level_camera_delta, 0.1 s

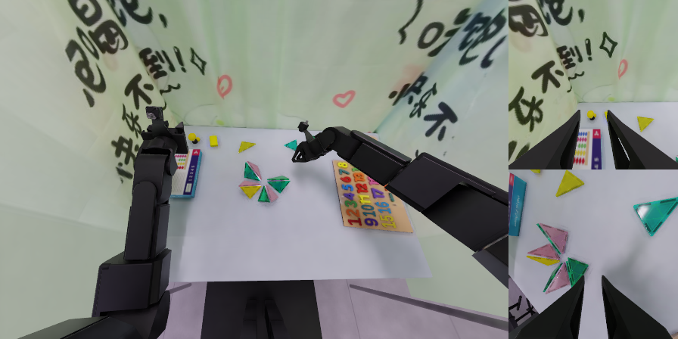R 163 533 351, -49 87 8, 79 40 45, 26. L -242 351 354, -8 20 98, 99 15 5, 40. Base. Camera 627, -1 87 50, 100 1 0

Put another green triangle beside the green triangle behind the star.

R497502481500475482501 L500500500500500500499 B500500500
